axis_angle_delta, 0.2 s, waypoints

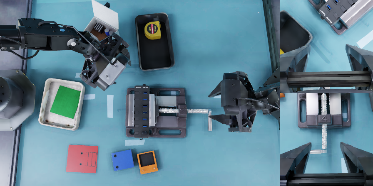R -42 -182 128, 2 56 -83, 100 -3 0, 51. L 65 84 117, -12 -45 -89, -73 65 -23, 63. Camera -152 4 806, 22 3 -98, 0 -100 -3

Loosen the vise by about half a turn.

right position: -0.2 0.2 0.4; rotation: 0.94 -0.19 0.27 1.0; gripper: 5.0
left position: -1.0 -3.0 0.0; rotation: 0.35 -0.25 -0.90 22.3; gripper: 6.4
